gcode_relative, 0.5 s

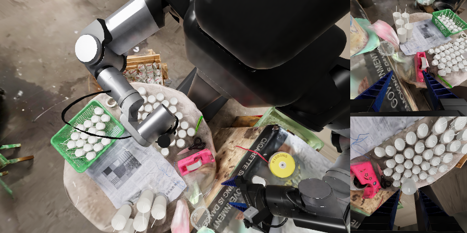R 272 -36 195, -7 4 -100, -48 -88 0, 51. L 338 335 276, 62 -37 -69, -47 -88 5, 83. Camera 277 -3 869, -7 -6 -100, -65 76 0

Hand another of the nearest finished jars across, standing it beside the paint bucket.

T1 G91 G1 X38.4 Y14.3 Z14.6 A0.0 B-0.4 C3.1 S8.6
T2 G91 G1 X22.9 Y-46.5 Z-9.7 A-3.3 B-5.7 C-3.5 S83.7
